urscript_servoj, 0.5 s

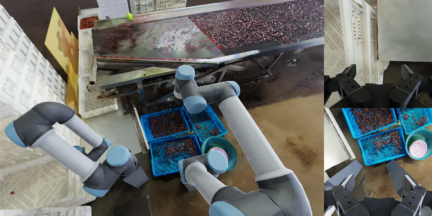R joints -205 -118 115 -89 -90 19, 250 -55 628, 3 0 -100, -3 -100 0, 85. L joints -162 -35 147 -215 -75 41, 2 671 154, -12 32 -94, 34 -88 -34, 85. Camera -191 16 1292, 56 3 -83, 5 -100 0
servoj([-3.5782, -2.0513, 2.0135, -1.5560, -1.5775, 0.3236]) # right
rq_move(0) # right
servoj([-2.8214, -0.6104, 2.5736, -3.7576, -1.3046, 0.7164]) # left
rq_move(1) # left

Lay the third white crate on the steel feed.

servoj([-2.8075, -0.6146, 2.5774, -3.7562, -1.3059, 0.7167]) # left
rq_move(0) # left
